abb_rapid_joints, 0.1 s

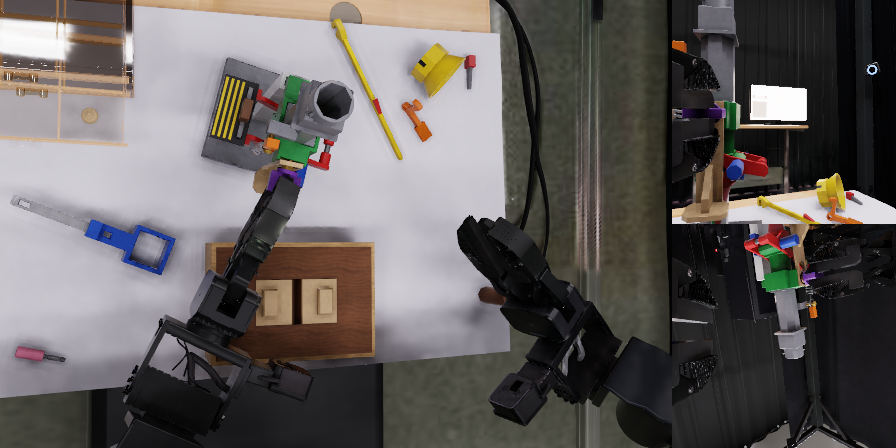R joints 122 -84 -66 -139 39 8 -53, 311 -163 264, 68 71 19, -7 -20 98, 16. L joints -15 57 -86 -141 -69 58 12, 354 52 216, 89 -46 6, 5 -3 -100, 9. Camera 292 202 876, 4 -30 -95, -1 -95 30
T_ROB_R: MoveAbsJ [122.3,-83.6,-65.6,-138.6,38.9,8.0,-52.6], vmax, fine, tool0;
T_ROB_R: g_MoveTo 15.6;
T_ROB_L: MoveAbsJ [-15.1,57.1,-86.3,-141.3,-68.9,58.3,12.1], vmax, fine, tool0;
T_ROB_L: g_MoveTo 8.9;

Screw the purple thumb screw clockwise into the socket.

T_ROB_L: MoveAbsJ [-17.9,57.9,-89.5,-142.2,-83.0,60.2,-5.0], vmax, fine, tool0;
T_ROB_L: g_MoveTo 0.0;
